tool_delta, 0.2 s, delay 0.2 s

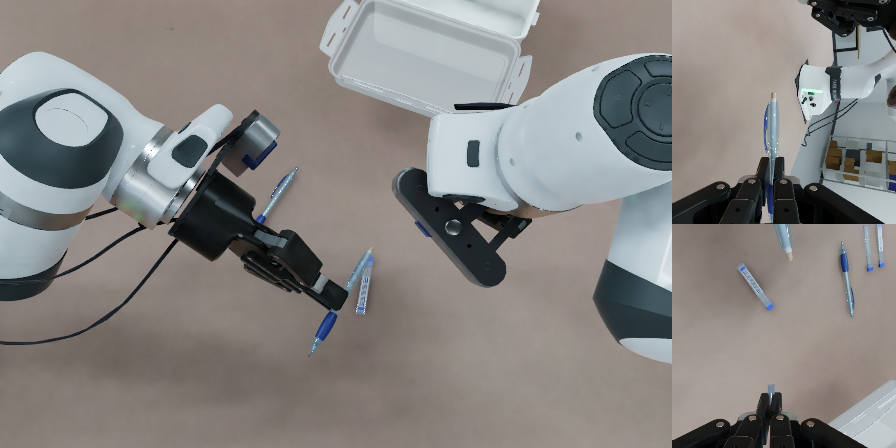R 136 644 347, -17 92 35, -66 -37 66, 5. L 3 637 224, 80 41 -43, 33 -91 -25, 8. Camera 799, 1 90 43, 100 -1 0

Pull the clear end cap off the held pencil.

R447471487503482523495 L500500500500500500492
